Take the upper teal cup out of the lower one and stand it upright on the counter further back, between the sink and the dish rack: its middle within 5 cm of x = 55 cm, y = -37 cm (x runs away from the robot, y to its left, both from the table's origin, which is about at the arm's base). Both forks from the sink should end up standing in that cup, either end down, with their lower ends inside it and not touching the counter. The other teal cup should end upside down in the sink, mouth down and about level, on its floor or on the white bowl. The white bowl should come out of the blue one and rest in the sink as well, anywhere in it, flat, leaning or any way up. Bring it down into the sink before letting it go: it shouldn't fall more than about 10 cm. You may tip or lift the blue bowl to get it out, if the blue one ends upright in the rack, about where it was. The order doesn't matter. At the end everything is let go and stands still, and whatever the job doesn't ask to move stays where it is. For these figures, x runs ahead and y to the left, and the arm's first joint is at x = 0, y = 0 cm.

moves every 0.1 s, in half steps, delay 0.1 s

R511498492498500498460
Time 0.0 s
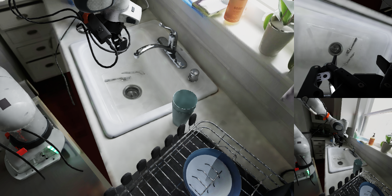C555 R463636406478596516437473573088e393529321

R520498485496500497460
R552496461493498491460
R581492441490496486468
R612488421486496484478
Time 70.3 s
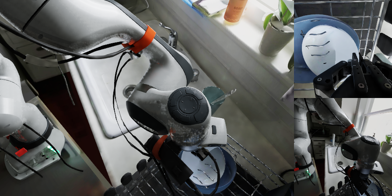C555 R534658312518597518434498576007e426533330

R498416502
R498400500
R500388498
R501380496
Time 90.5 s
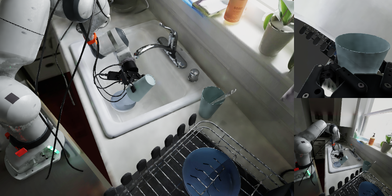C555 R495688389540514410575552542079e436578395

R575622541542518433490
R565608528532512444490
R554594516525508455490
R538570505515504468490
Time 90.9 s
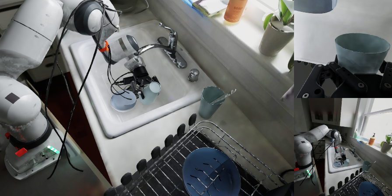C555 R507705394539521410589516543079e439593399

R526552502509502477490e487560518
R516534502504502484490e481542517
R508520503501502490490
R501512504
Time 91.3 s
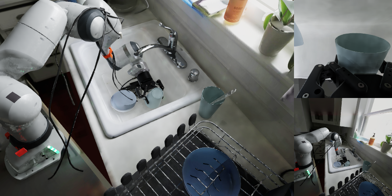C555 R512713393541521411591502542079e439601400

R498510500
R498508498e485510508
R497506495e487506508
R495504495500500500514
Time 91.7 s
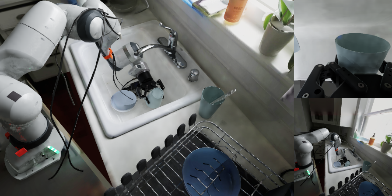C555 R513714394541521411591500542079e438603401

R492504497498500502509
R493504495497500504509
R493504493
R495502493
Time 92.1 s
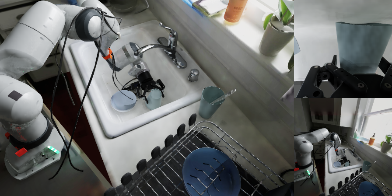C555 R513714394541521411591499542088e436604402

R497500495
hold
hold
hold
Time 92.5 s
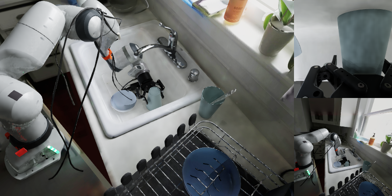C555 R512714394541520411591500542088e436604402

hold
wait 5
R497494510
R491492521
R480476544
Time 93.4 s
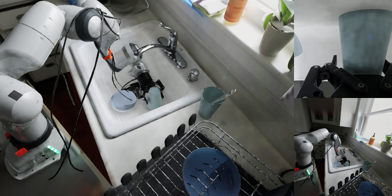C555 R512714394541520411591501542088e436604402

R470462564
R470428564e459472516
R474400555e456448512
R483380534
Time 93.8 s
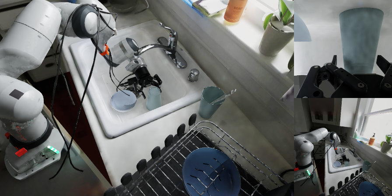C555 R509710402542522412590500543088e432601404

R488372516
R490396499
R492420489
R490450486e484464496
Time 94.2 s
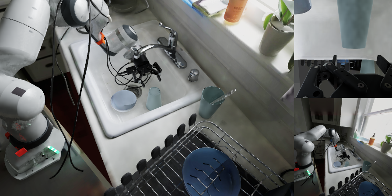C555 R508694407542522412590500543088e428592404

R490470486e486482500
R491484491
R493492495
R496494497
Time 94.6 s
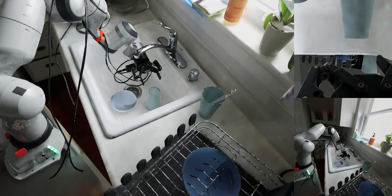C555 R507690405541522412591500542088e426588404

R498494498
R498494498
R498494500
R498496500
R498496500
R498496500
R498496500
hold
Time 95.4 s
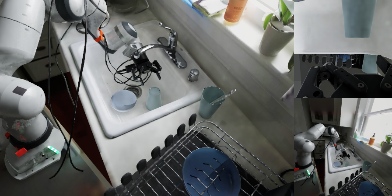C555 R507689405541521411591501542088e426588404

hold
hold
hold
hold
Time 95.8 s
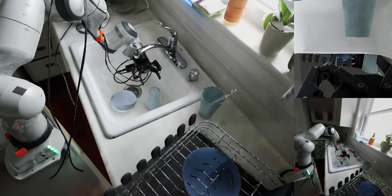C555 R507689405541520411591501542088e426588404

hold
hold
hold
hold
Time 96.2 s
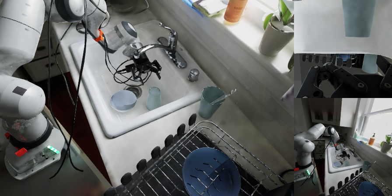C555 R507689405541520411591501542088e426588404

hold
hold
hold
hold
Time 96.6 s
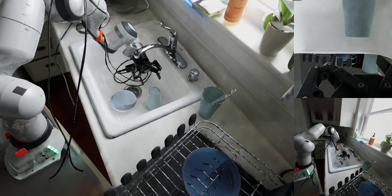C555 R507689405541520411591501542088e426588404

hold
hold
hold
hold
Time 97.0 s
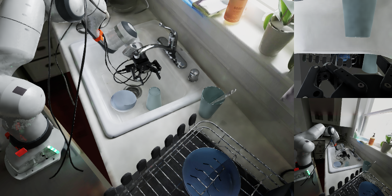C555 R507689405541520411591501542088e426588404

done
